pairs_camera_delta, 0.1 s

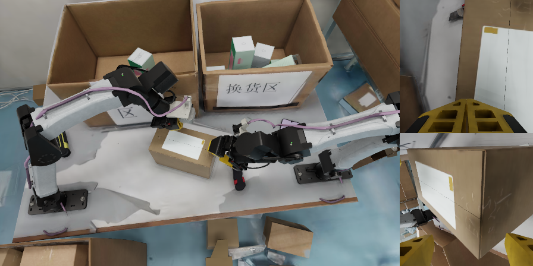R 53 66 747, -73 8 68, 62 50 61, 61. L -66 -26 773, 51 46 73, -19 89 -42, 0. Camera 865, -2 -44 -90

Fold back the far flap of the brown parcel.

R: position x=+0 y=+0 z=+0 rotation rx=+0.1 ry=+0.0 rz=+0.1 grip=-1 | L: position x=+8 y=+10 z=+5 rotation rx=-1.0 ry=+1.1 rz=+1.1 grip=+1
